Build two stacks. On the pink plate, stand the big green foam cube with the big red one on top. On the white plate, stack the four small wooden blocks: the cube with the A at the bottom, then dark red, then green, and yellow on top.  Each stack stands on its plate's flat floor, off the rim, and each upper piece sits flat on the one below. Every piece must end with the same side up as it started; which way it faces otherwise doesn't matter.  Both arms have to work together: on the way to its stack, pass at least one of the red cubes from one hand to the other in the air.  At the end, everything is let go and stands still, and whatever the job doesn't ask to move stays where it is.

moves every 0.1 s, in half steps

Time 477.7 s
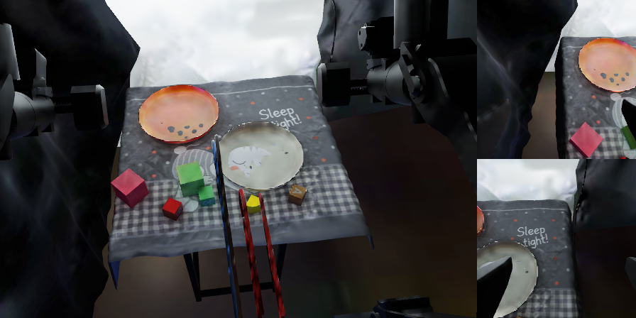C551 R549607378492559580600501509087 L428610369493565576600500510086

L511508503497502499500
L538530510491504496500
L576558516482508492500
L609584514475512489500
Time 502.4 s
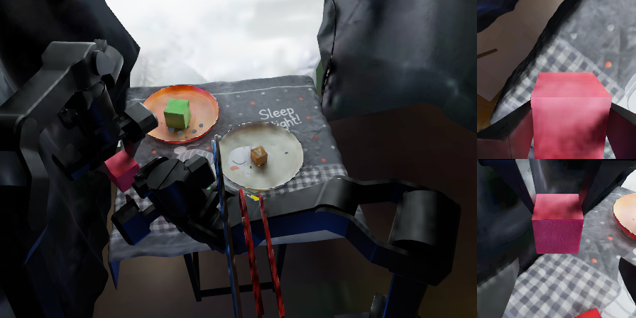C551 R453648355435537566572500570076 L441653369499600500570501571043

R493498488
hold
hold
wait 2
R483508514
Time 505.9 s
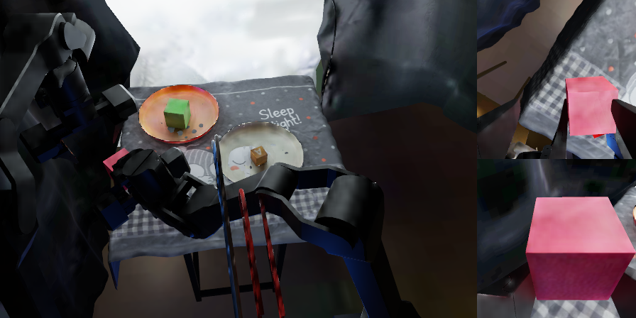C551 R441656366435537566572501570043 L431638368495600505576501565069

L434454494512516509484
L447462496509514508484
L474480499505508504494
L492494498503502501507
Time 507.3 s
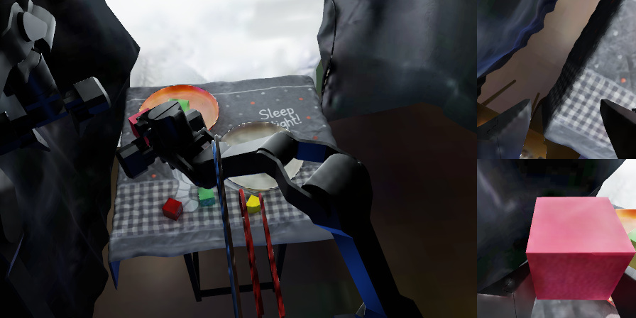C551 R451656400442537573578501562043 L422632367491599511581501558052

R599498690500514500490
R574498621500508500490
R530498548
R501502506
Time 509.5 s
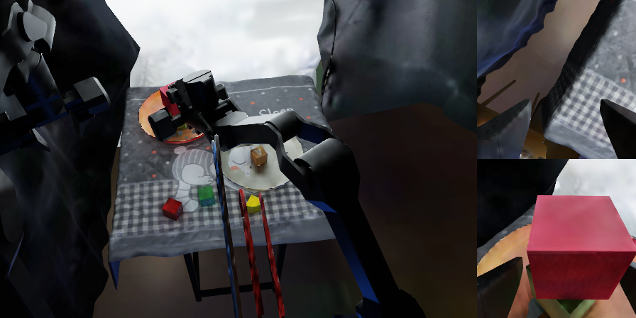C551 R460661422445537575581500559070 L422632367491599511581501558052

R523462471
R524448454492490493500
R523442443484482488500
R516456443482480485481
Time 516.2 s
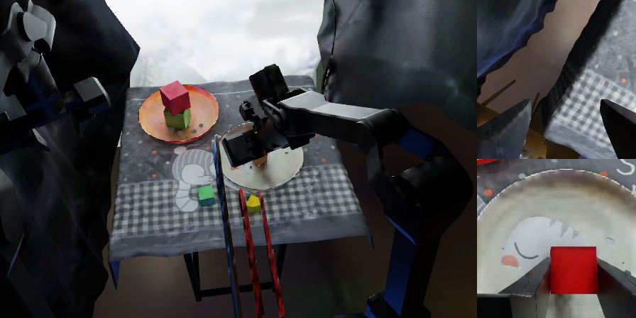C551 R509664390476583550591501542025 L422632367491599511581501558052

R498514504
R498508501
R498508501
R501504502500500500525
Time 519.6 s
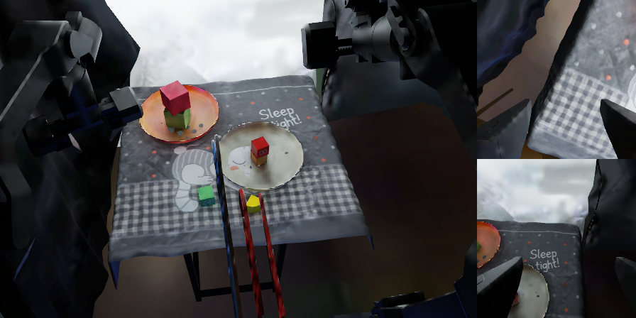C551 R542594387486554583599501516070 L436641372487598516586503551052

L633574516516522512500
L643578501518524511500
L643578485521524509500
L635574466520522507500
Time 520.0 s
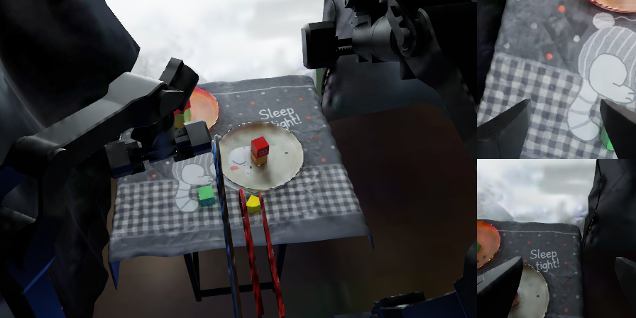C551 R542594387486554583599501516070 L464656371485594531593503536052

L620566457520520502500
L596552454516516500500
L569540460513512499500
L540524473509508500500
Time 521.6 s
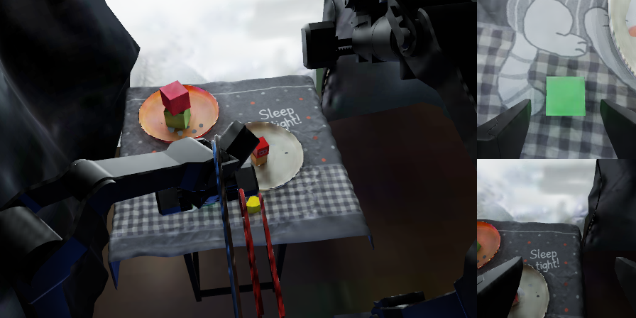C551 R542594387486554583599501516070 L482670364488589544597500526052

L497524511
L498524513500500500489
L498524513500500500489
L499518505500500500472
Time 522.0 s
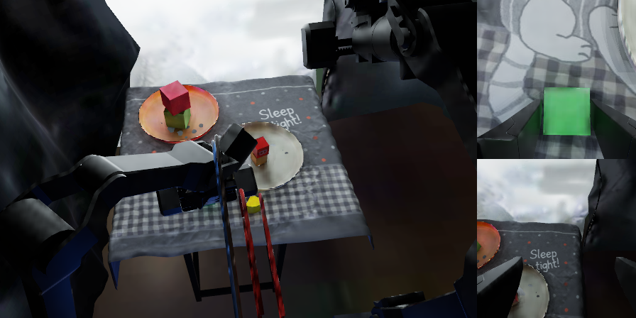C551 R542594387486554583599501516070 L482674367488589544596500527034

L498508501500500500481
L500502500500502500486
L500504500498502501492
L502482499498504501492
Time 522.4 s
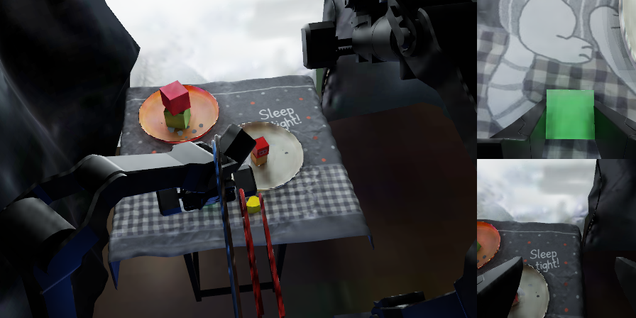C551 R542594387486554583599501516070 L482675367488589544596500526026

L503460501500506500492
L511448507500520500490
L520446514500532500490
L532452523500538500490
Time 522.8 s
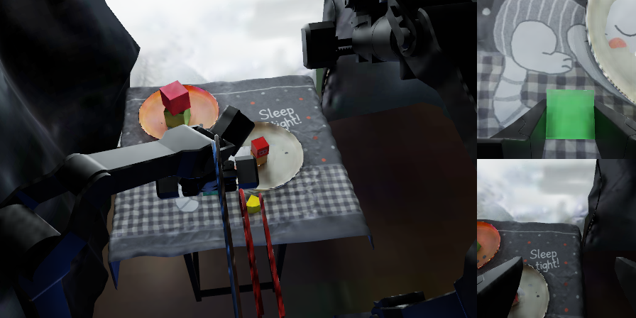C551 R542594387486554583599501516070 L485665369495589545599500511026

L541460527501536502490
L543464531501536502490
L543464531500538500490
L544464532500538500490
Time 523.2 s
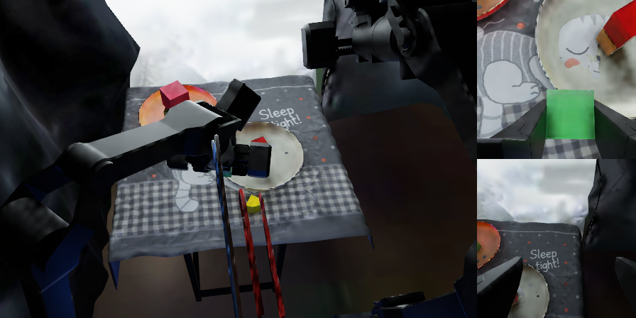C551 R542594387486554583599501516070 L494658375506589545599500486026

L546464531500538500490
L538470527501532502490
L530476520501526502490
L516490512500514500490
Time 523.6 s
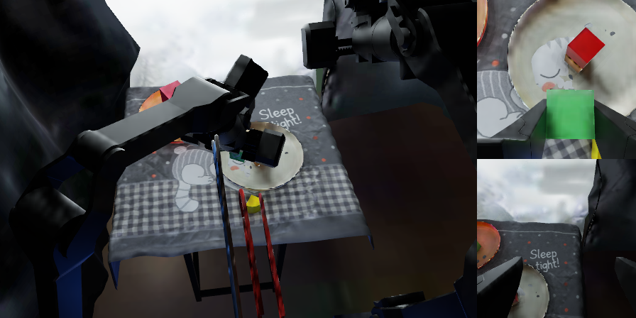C551 R542594387486554583599501516070 L501652379515589543594500466026

L505498504
hold
hold
hold
L508504507498508501490
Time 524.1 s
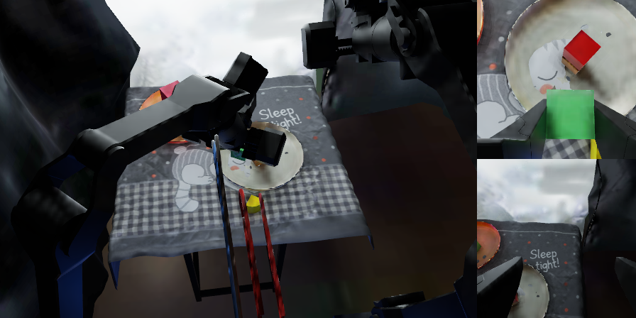C551 R542594387486554583599501516070 L501652380516589542594500465026

L525512520498524501490
L537516529501538502490
L532516523503534501490
L514508513502516499490
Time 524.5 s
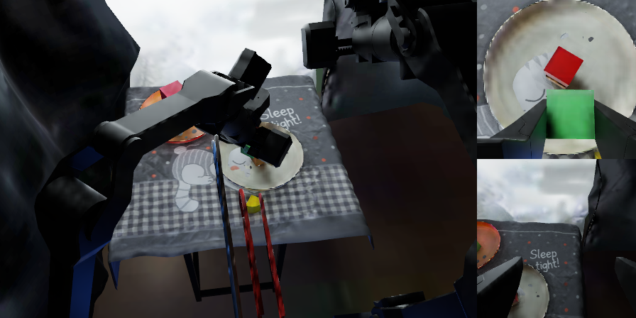C551 R542594387486554583599501516070 L507655383524589538584500446026

L503502505
hold
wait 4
L507502508
L512502516
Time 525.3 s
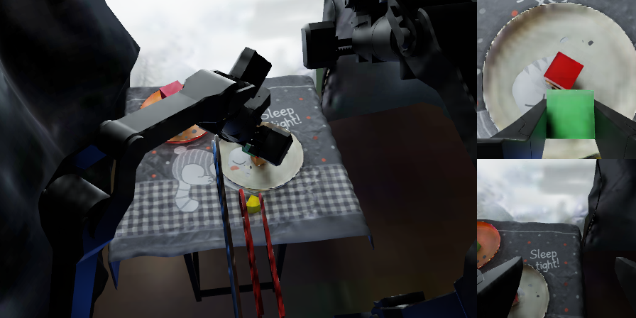C551 R542594387486554583599501516070 L508655385524589538584500446026

L513502523
L513502523
L515504522
L515504522
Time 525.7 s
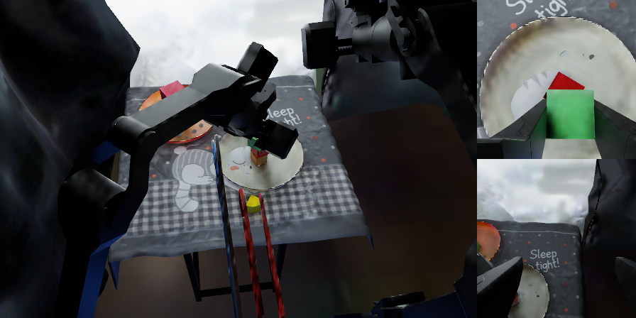C551 R542594387486554583599501516070 L511656389524589538584500446026

L513510518
L509516516
L506516510
L503512505
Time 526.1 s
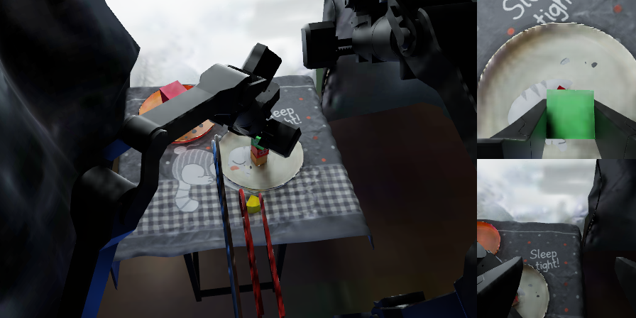C551 R542594387486554583599501516070 L512659392524589538584500446026

L501508502
L500508500
L500506500498500501526
L497504499498500501526
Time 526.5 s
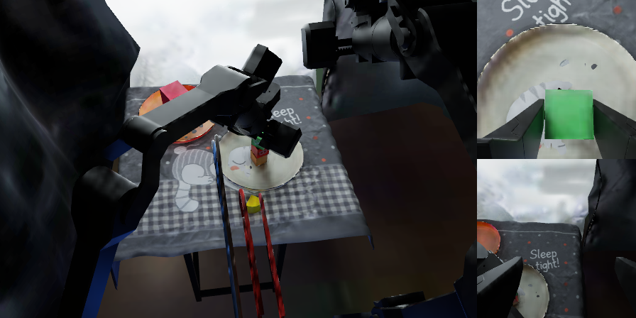C551 R542594387486554583599501516070 L513660392524589538584500446042

L499506498498500501519
hold
L494482494
L490468487
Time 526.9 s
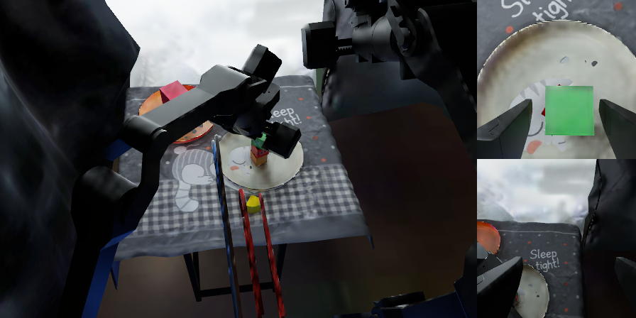C551 R542594387486554583599501516070 L512659391524590537584500446051

L488452468502496499500
L484442456503490498500
L487452452503486498500
L491466457503484498500
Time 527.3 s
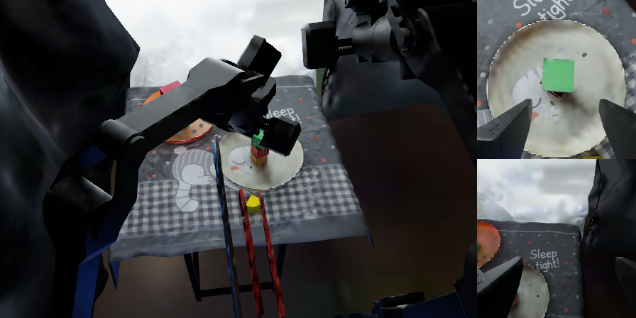C551 R542594387486554583599501516070 L510648384522588541588500452051

L495486475503490498500
L498494492
hold
hold
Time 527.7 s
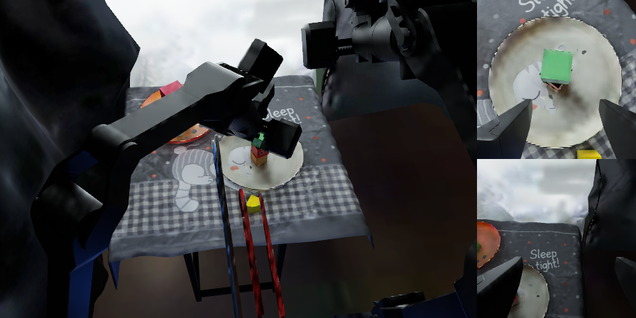C551 R542594387486554583599501516070 L509647382521588543589500455051

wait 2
L500504496
L502514480
L503530461
L503544445
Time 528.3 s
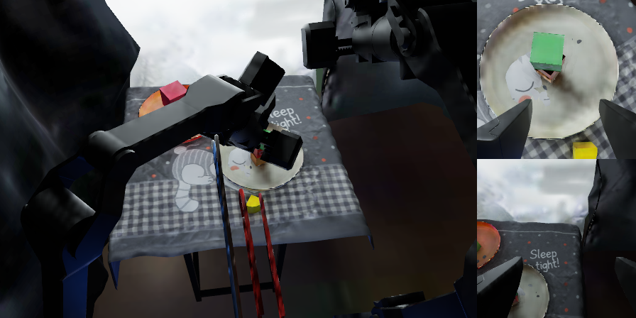C551 R542594387486554583599501516070 L510651376522588543589500455051

L500552431
L493556423
L489556424
L484550431
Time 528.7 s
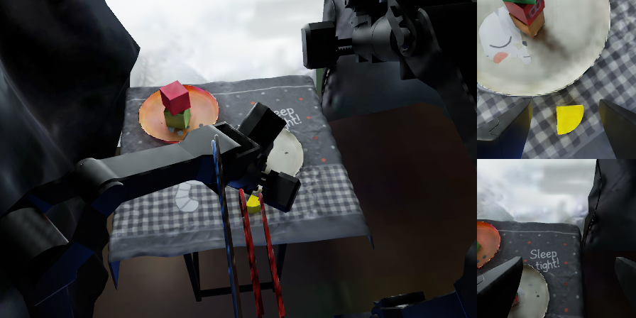C551 R542594387486554583599501516070 L508661361522588543589500454051

L484540444
L489526465
L497510486
hold
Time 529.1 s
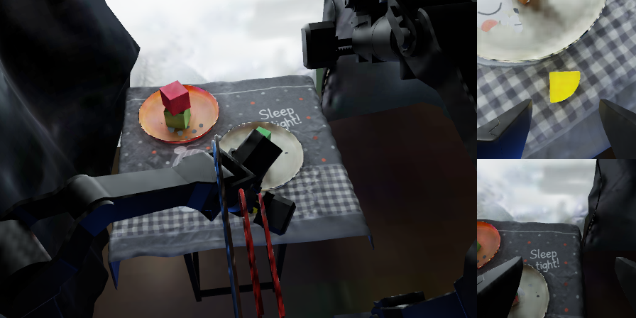C551 R542594387486554583599501516070 L506666355522587543589501455051

hold
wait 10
L504510507
L507518512498498501500
L511522515
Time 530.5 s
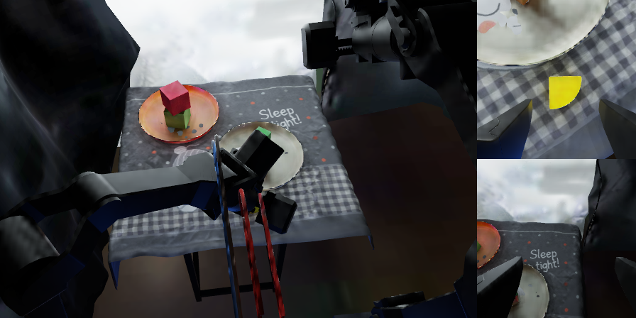C551 R542594387486554583599501516070 L507668356521588543589501455051

L511520515499498498500
L509524516
L508526514500496500500
L510524513500498500489
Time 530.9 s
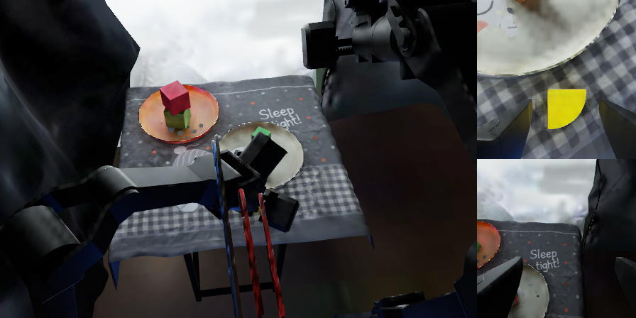C551 R542594387486554583599501516070 L509673359521588544590500457047

L508524514500498500489
L505516509500500500473
L502508503500500500480
L500502500500500500486
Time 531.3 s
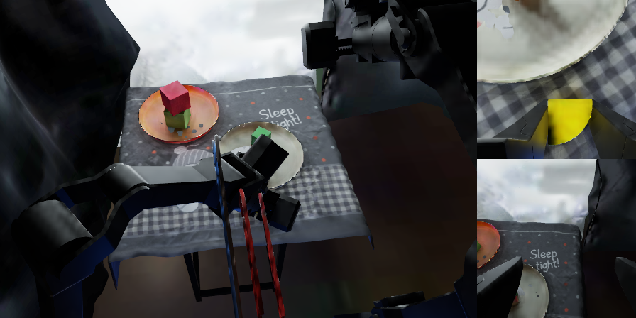C551 R542594387486554583599501516070 L509675361520588544591500458025

L500502500500500500492
L500476500500502500492
L499454498500502500492
L500422509500504500490
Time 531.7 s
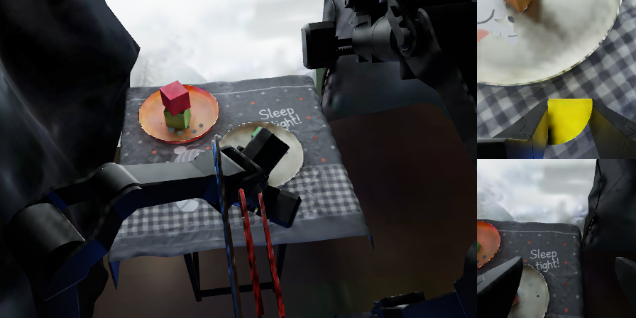C551 R542594387486554583599501516070 L509669361520588544590500457024

L499404519500506500490
L498402545500508500490
L499412563500510500490
L496428562500508500490
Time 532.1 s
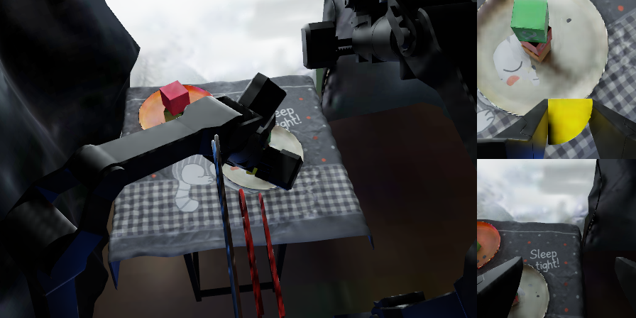C551 R542594387486554583599501516070 L509651371523588543588500452024

L498442549500506500490
L500470528
L500490509
hold
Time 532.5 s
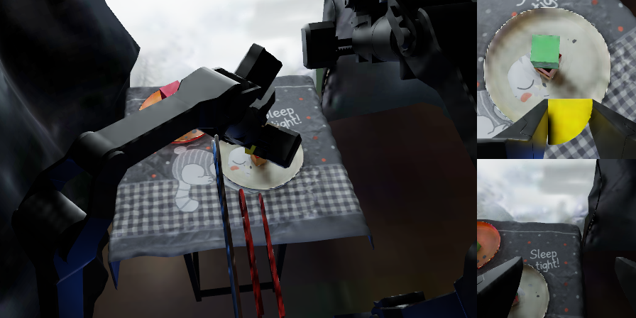C551 R542594387486554583599501516070 L509645376523588542587500451024

hold
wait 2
L502502520500502500490
L497508559500506500490
L494508570500508500490
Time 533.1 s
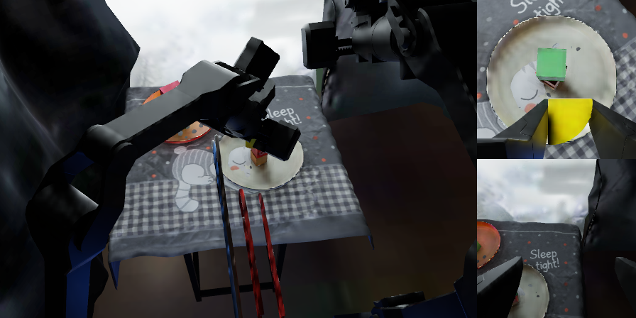C551 R542594387486554583599501516070 L509646382525588541586500449024

L496504541
L499500510
hold
hold
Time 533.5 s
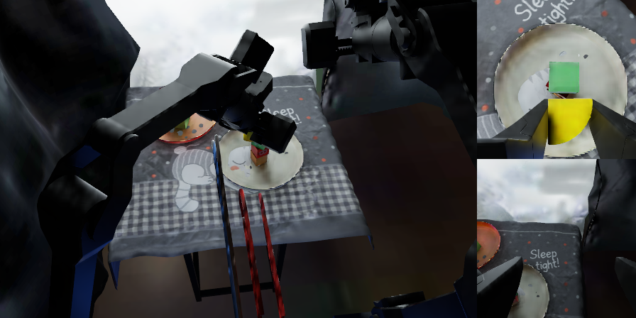C551 R542594387486554583599501516070 L508647386525588541585500447024

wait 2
L507500508
L512504516
L513502523
L514506520500502500490
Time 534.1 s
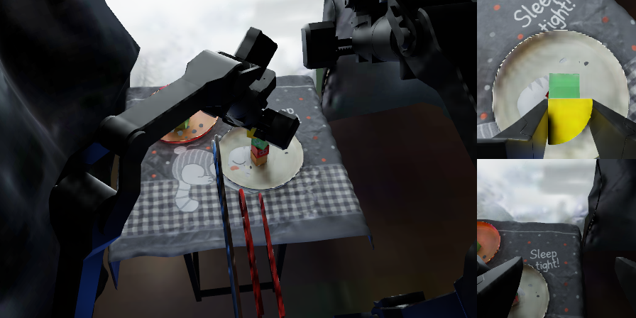C551 R542594387486554583599501516070 L510647389525588541585500447024

L514506520
L515506519
L511510519
L509516516
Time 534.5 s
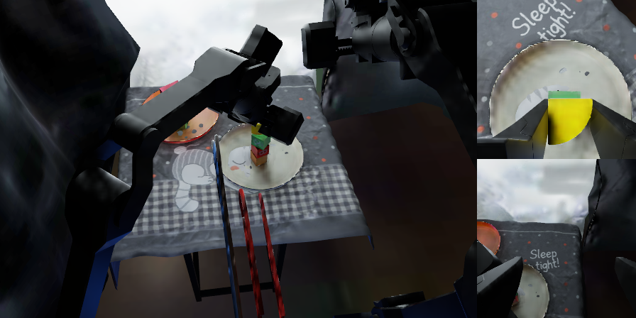C551 R542594387486554583599501516070 L513649392526588541585500447024

L507518508
L505514504
L503510501
L500506500
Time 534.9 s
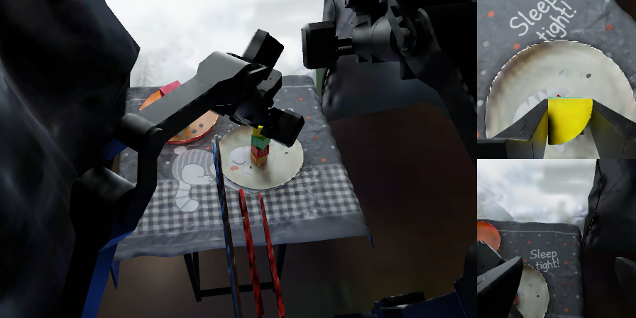C551 R542594387486554583599501516070 L513652393526588541585500447024

L500504500500500500526
L500500500500500500526
L500502500498500501519
hold
